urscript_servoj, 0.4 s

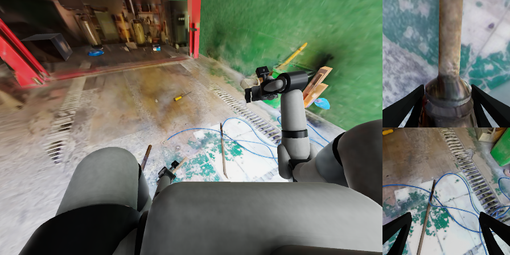R joints -14 19 8 -131 22 89 6, 596 -270 586, 76 -10 -64, 3 -98 19, 89. L joints 18 2 5 -73 -53 27 -31, 384 226 39, 25 0 -97, -59 -79 -16, 61. Torso joints 185. Base. Camera 64 62 903, 69 0 -73, 0 -100 0
servoj([-0.2386, 0.3344, 0.1465, -2.2791, 0.3811, 1.5608, 0.1099]) # right
rq_move(2) # right
servoj([0.3123, 0.0310, 0.0813, -1.2737, -0.9225, 0.4792, -0.5462]) # left
rq_move(82) # left
set_torso([0.185])
set_base([0.000, 0.000, 0.0000])

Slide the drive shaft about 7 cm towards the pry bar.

servoj([0.3126, -0.0246, 0.0386, -1.2592, -0.9557, 0.5358, -0.5122]) # left
rq_move(200) # left
set_base([0.000, 0.000, 0.0027])
